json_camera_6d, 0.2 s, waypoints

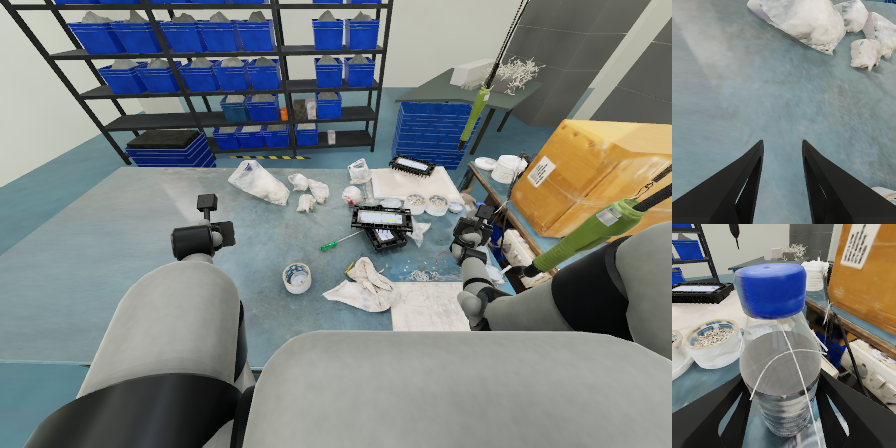R 507 -8 803, 47 -46 75, 88 34 -34, 55. L -335 27 654, -12 -5 99, 99 -12 12, 38. Base. Camera 647, 0 -70 -72
{"right": {"position": [0.507, -0.008, 0.803], "rotation": [0.097, -0.817, -0.568, 0.877, 0.340, -0.339], "gripper": 0.055}, "left": {"position": [-0.335, 0.027, 0.654], "rotation": [-0.111, -0.992, -0.067, 0.986, -0.118, 0.117], "gripper": 0.038}, "base": [0.000, 0.000, 0.000]}

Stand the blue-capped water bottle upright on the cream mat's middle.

{"right": {"position": [0.512, -0.006, 0.801], "rotation": [0.098, -0.817, -0.568, 0.870, 0.347, -0.349], "gripper": 0.042}, "left": {"position": [-0.335, 0.027, 0.654], "rotation": [-0.111, -0.992, -0.067, 0.986, -0.118, 0.117], "gripper": 0.038}, "base": [0.000, 0.000, 0.000]}
